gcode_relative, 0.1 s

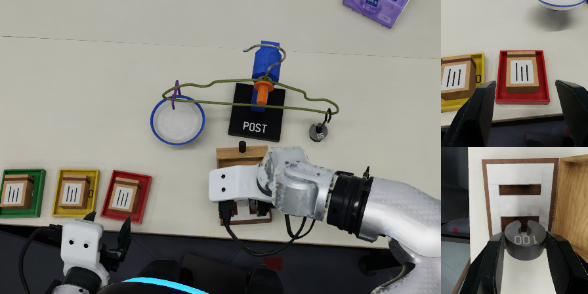R 250 -25 54, -3 12 -99, 95 33 1, 34. L 144 193 77, 86 10 -49, 11 -99 0, 53. Camera 82 -9 712, 34 10 -94, 27 -96 0

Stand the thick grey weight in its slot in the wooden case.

T1 G91 G1 X0.0 Y-0.1 Z-2.4 A0.0 B0.0 C0.0 S23.4
T2 G91 G1 X0.0 Y0.0 Z0.0 A0.0 B0.0 C0.0 S53.0
